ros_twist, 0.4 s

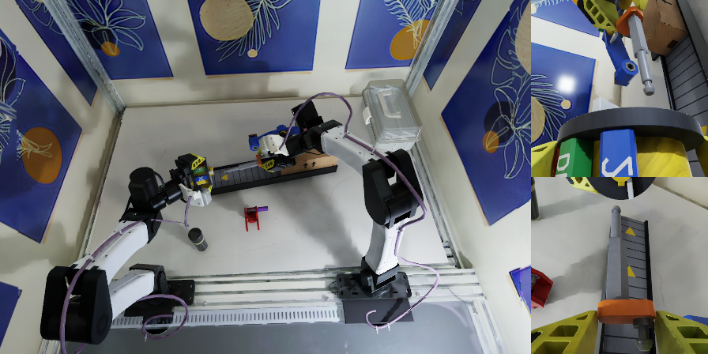R 344 -7 179, -1 86 -52, 92 20 33, 35. L 296 162 192, 65 -72 -22, -41 -9 -91, 83. Camera -196 -23 941, 53 1 -85, -3 -100 -3

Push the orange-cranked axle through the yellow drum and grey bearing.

right_twist: {linear: {x: 0.000, y: 0.002, z: 0.001}, angular: {x: 0.01, y: 0.00, z: -0.01}}
right_gripper: {position: 0.024}
left_twist: {linear: {x: 0.000, y: 0.000, z: 0.000}, angular: {x: 0.00, y: 0.00, z: 0.00}}
left_gripper: {position: 0.072}
